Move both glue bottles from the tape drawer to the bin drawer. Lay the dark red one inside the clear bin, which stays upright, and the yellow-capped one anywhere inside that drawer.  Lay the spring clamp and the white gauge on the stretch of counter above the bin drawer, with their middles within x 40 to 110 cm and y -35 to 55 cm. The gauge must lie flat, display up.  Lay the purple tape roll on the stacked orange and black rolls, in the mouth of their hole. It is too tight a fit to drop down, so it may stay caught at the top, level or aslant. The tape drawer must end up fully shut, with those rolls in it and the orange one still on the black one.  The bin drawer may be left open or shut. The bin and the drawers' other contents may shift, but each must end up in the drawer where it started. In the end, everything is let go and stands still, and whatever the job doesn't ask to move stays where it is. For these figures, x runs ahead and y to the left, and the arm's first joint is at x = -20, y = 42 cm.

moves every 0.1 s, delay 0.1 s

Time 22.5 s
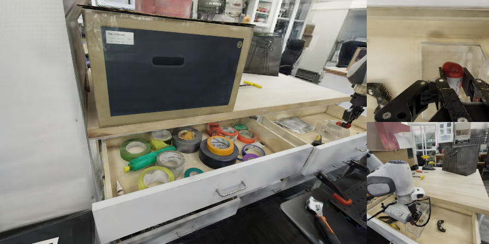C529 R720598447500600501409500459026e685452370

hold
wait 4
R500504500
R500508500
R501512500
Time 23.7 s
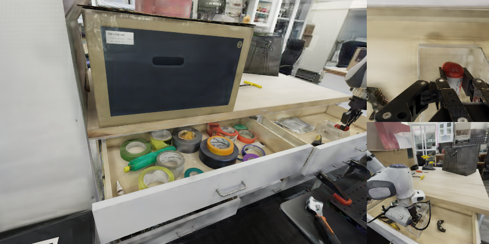C529 R719602447499600500409500459026e686455373

R502513502
R502511503
R502510503
R501510503
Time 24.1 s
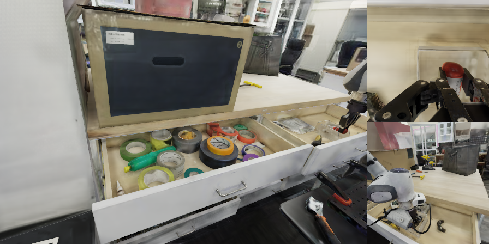C529 R719606447499600500409500459026e687457374

R501510502
R501507502
R501504502
R501502502500500500514
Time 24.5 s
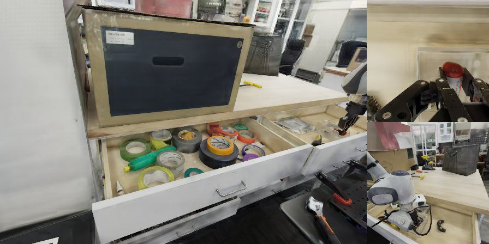C529 R719609447499600500409499459026e687459376

R501500502500500500511
R501500501500500500511
R500500500500500500505
hold
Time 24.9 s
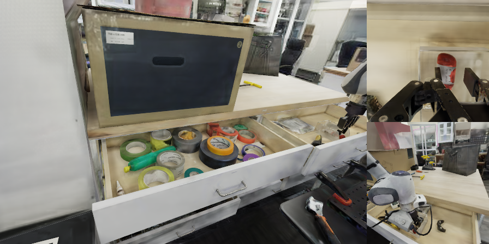C529 R720608448499600501409500459037e687459376

hold
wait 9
R499487498
R499474497
R493466495500507500500
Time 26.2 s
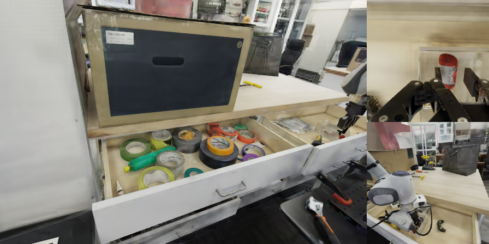C529 R720608448499600501409500459037e687458375

R488461491499514500500
R476465484498521501500
R467471480498526500500
R461477478497528500500
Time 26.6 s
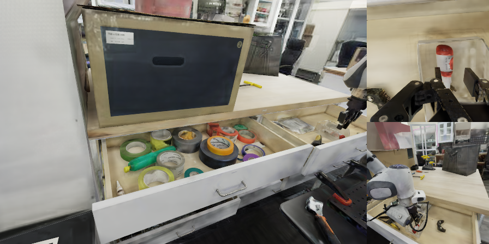C529 R716600449499600503404500473037e684454372

R459481477497529500500
R459482477497529500500
R461482477498530500500
R462483477498530499500
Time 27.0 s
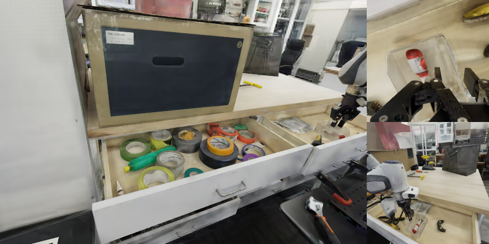C529 R704598445499600501400499500037e677449369

R463483478499530499500
R463484479499530499500
R464484480500530499500
R466486481500530499500
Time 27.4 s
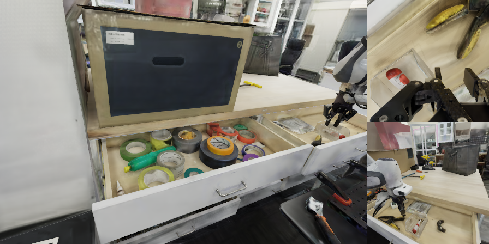C529 R693595442499600499404499528037e671446367

R468488482500530499500
R478501485500524499500
R488513488501518499500
R496514490501512499500
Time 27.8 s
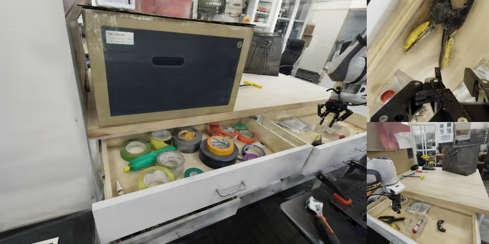C529 R685595439499600499413499550037e667445365

R501519493500508499500
R501520496500505499500
R500520498500503499500
R499515500
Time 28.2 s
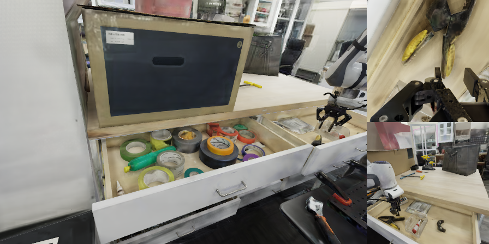C529 R685601437499600499416500554037e666447368

R500513501
R501511502
R501510503
R501509503
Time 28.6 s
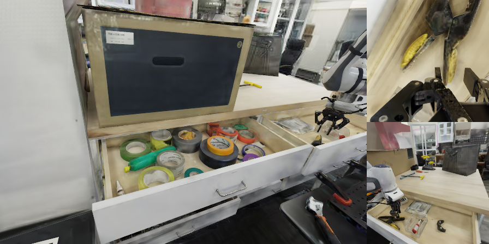C529 R685604436499600499416500554037e666449370

R501510503
R501510503
R501509503
R501507503
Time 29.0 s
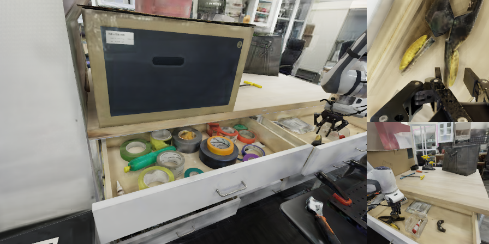C529 R685607436499600499416500555037e666450372

R501504504
R501502504
R501500503
R501500503
